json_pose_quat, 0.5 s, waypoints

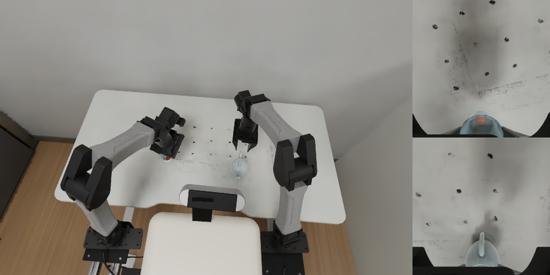R 339 -173 117, 2 -1 -100, -14 -99 0, 45. L 311 137 96, 28 -10 -96, -36 -93 -1, 53. Camera -95 -11 954, 50 -1 -87, 2 -100 3
{"right": {"position": [0.339, -0.173, 0.117], "rotation": [0.003, 0.998, -0.069, 0.012], "gripper": 0.045}, "left": {"position": [0.311, 0.137, 0.096], "rotation": [0.024, 0.972, -0.182, 0.147], "gripper": 0.053}}

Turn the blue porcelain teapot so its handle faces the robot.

{"right": {"position": [0.332, -0.172, 0.109], "rotation": [0.008, 0.998, -0.063, -0.013], "gripper": 0.044}, "left": {"position": [0.319, 0.202, 0.107], "rotation": [0.033, 0.967, -0.196, 0.157], "gripper": 0.044}}
